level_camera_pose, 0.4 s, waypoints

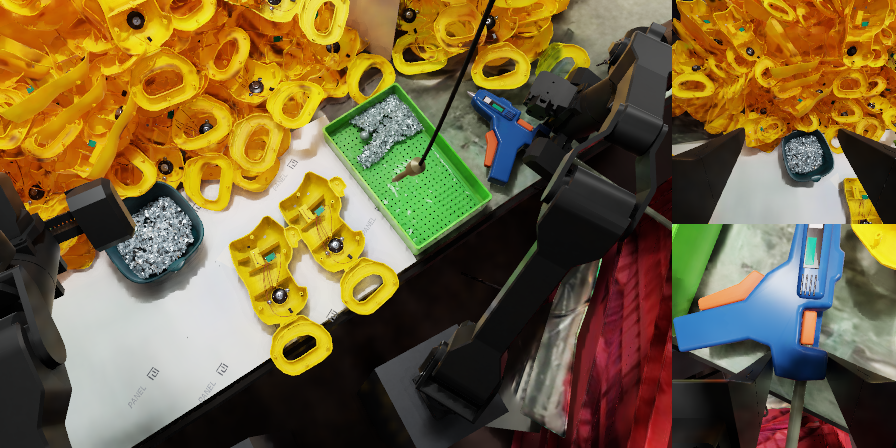R 322 820 422, -28 95 12, 53 4 85, 40. L -310 556 201, -33 64 70, 90 0 43, 86. Camera 852, 0 95 32, 100 0 0
R581705355472595512553504585040 L423639300467564570590500543086

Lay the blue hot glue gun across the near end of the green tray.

R581695357472595512553504585026
